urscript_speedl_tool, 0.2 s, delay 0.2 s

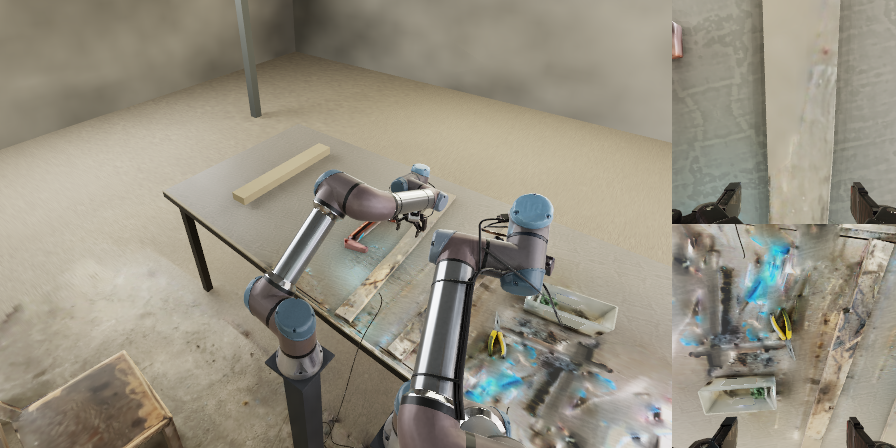R 478 743 754, 30 87 39, -80 1 60, 87. L 317 1150 1372, -10 99 -14, 81 0 -58, 87. Camera 1220, 0 62 78, 100 0 0

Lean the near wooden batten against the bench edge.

speedl(in_tool([0.000, 0.000, 0.000, 0.00, 0.00, 0.00]), a=5) # right
rq_move(0) # right
speedl(in_tool([0.001, -0.002, 0.001, 0.00, 0.00, 0.00]), a=5) # left
rq_move(0) # left
